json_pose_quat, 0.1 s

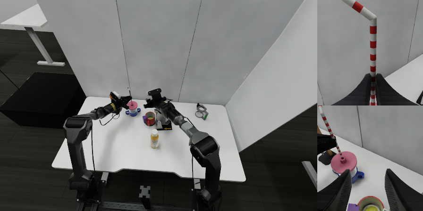R 483 36 262, 71 51 -48, 57 -82 -3, 38. L 541 189 194, 77 -63 -13, -64 -77 -1, 5. Camera -116 -43 938, 63 3 -77, 8 -100 3
{"right": {"position": [0.483, 0.036, 0.262], "rotation": [0.165, -0.823, -0.248, -0.483], "gripper": 0.038}, "left": {"position": [0.541, 0.189, 0.194], "rotation": [0.221, 0.706, -0.256, 0.622], "gripper": 0.005}}

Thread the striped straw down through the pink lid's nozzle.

{"right": {"rotation": [0.165, -0.824, -0.248, -0.483], "gripper": 0.039}, "left": {"position": [0.541, 0.189, 0.188], "rotation": [0.223, 0.709, -0.253, 0.619], "gripper": 0.000}}
